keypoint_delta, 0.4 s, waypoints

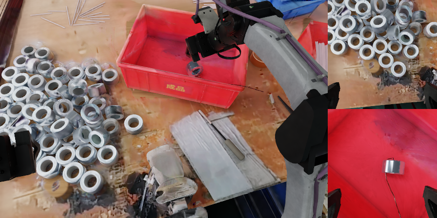R 116 511 486, -29 84 46, 89 6 46, 89. L -282 391 119, -8 89 45, 98 -1 19, 90. Camera 702, 0 88 47, 100 0 0

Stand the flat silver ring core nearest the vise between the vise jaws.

R428500398449456427382471514
